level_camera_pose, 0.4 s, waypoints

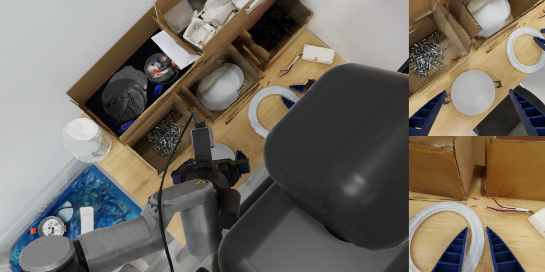R 209 1215 286, -63 60 49, 61 -1 79, 30. L 23 1136 120, 12 88 45, 97 -20 14, 102. Camera 1226, 0 99 15, 100 0 0
R552804321437560549561499579030 L506784280512588545597480514102

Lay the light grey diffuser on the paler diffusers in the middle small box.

R555793322437560549561499579031 L506790281497595532600500508102
